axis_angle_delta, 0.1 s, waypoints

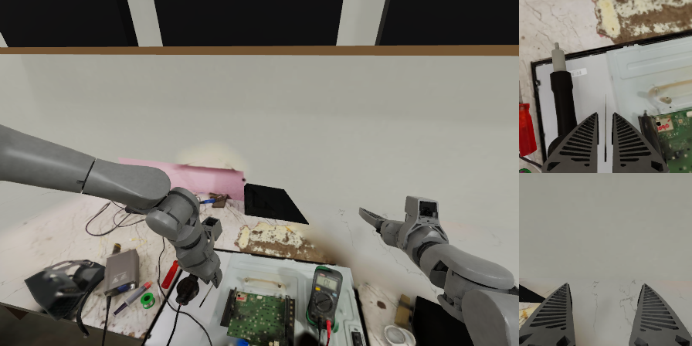R 529 -356 203, 91 -19 -38, -21 -98 0, 119. L 428 162 29, 19 -7 -98, -36 -93 0, 24. Base. Camera 45 23 627, 87 -1 -50, -1 -100 0

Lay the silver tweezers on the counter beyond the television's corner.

right position: 0.0 0.0 0.0; rotation: -0.07 0.97 0.24 0.5; gripper: 11.9
left position: 0.0 0.0 -0.1; rotation: -0.72 -0.12 -0.68 0.7; gripper: 2.4
base: 0.0 0.0 -0.1
